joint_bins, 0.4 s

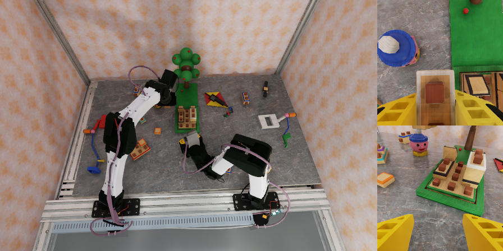R joints 57 108 29 56 37 11, 297 -23 51, 90 29 -32, 32 -94 5, 56. L joints -25 127 115 -52 -11 -24, 483 77 116, 46 -4 -89, -4 -100 2, 31. Camera -175 4 956, 52 -3 -85, -5 -100 0

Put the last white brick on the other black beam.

126 126 129 125 126 127 150 104 125 115 134 118 110 0
